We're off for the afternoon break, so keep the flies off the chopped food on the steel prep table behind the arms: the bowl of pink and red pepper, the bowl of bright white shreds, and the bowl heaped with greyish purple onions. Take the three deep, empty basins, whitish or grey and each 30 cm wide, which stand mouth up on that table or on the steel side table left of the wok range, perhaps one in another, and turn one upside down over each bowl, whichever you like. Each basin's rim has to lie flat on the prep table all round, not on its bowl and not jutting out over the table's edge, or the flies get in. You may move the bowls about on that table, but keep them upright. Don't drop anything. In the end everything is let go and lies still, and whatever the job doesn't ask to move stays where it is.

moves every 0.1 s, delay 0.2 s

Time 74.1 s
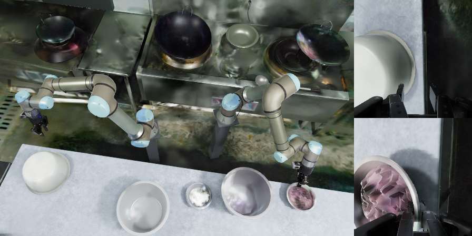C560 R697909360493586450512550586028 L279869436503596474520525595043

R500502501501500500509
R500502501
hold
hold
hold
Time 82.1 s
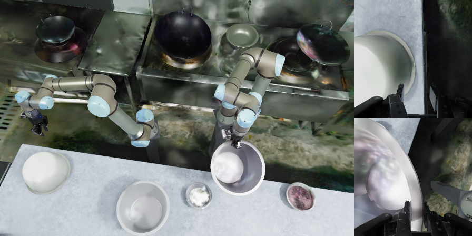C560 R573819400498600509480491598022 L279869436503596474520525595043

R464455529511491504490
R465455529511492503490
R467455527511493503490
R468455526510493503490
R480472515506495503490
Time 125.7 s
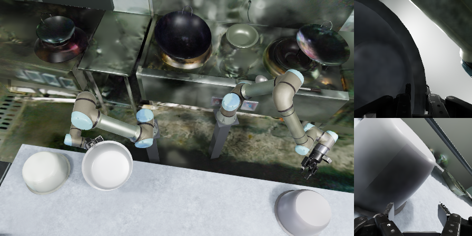C560 R695885369440535428431432525071 L370854405540418458454443568021

L480559547481529489490
L487555542484527490490
L493547535487524490490
L497536527491519492490
L499522517494512495490
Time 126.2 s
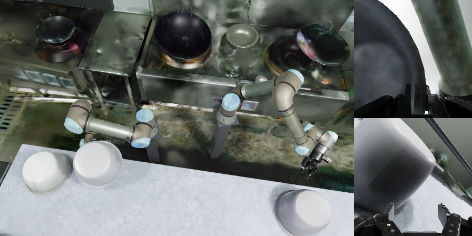C560 R695885369440535428431432525071 L361881427506404474486474596021

L500510508498505498490
L500502502
hold
hold
hold
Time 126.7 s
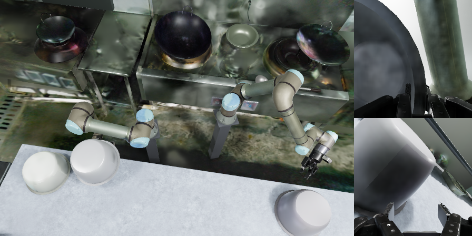C560 R695885369440535428431432525071 L361885430502403477493477597021

L499505500
L497511500502500500490
L496516500
L496517501503500501490
L496517500503500501490
L496516500
L498516500502500500490
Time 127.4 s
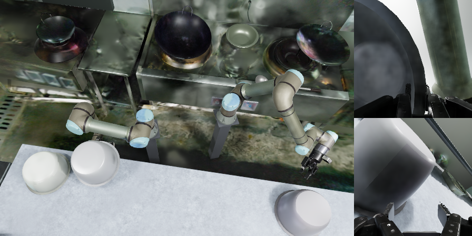C560 R695885369440535428431432525071 L359891430502404474493474596021

L499516500502500500490
L500517500503500500490
L500517499503500500490
L501517499503500500490
L500515499503500500490
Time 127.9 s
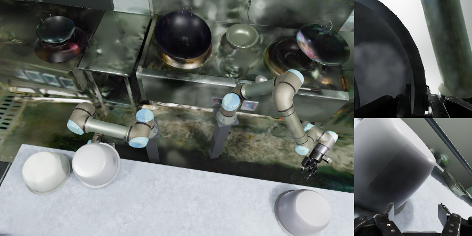C560 R695885369440535428431432525071 L358899430502405470493470595021

L500515499503501500490
L500516499503501500490
L501518499503500500490
L500518499503500501490
L500517499503500501490
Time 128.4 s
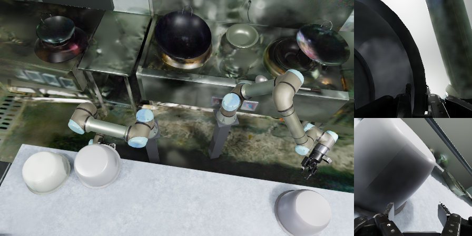C560 R695885369440535428431432525071 L358905430502406466493466594020

L500515499503500500490
L501513499
L501511499
L501507498501500501525
L500503498501500501525
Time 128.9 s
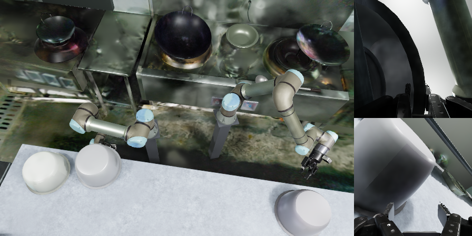C560 R695885369440535428431432525071 L358911430502407463493463593022

L500501499500500500525
L500500500500500500519
L500501500500500500506
hold
hold
